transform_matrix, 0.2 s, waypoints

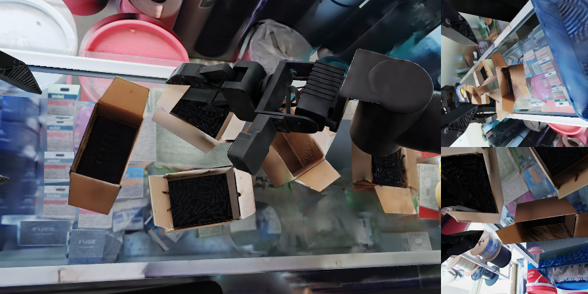R 469 24 93, 38 58 -72, 39 60 70, 37. L 342 249 204, -4 -67 -74, 91 -33 24, 103. Camera 163 204 753, 27 -33 -90, -10 -94 31
right matrix: -0.837 0.390 0.383 0.469 0.547 0.602 0.582 0.024 -0.004 0.697 -0.717 0.093; gripper: 0.037
left matrix: 0.409 0.911 -0.045 0.342 0.666 -0.332 -0.669 0.249 -0.624 0.244 -0.742 0.204; gripper: 0.103

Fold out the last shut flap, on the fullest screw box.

right matrix: -0.839 0.382 0.388 0.473 0.544 0.598 0.589 0.031 -0.007 0.705 -0.709 0.107; gripper: 0.035
left matrix: 0.408 0.912 -0.044 0.342 0.666 -0.330 -0.669 0.249 -0.625 0.243 -0.742 0.204
